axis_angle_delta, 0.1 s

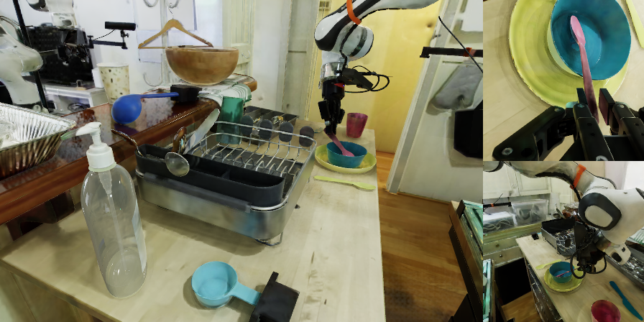R 470 -298 78, -17 52 -83, 45 79 40, 16. Camera 392 585 378, 37 -81 -45, -91 -42 2

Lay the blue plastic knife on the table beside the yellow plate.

position: 0.2 -0.7 1.2; rotation: -0.41 0.22 -0.89 0.2; gripper: 4.6
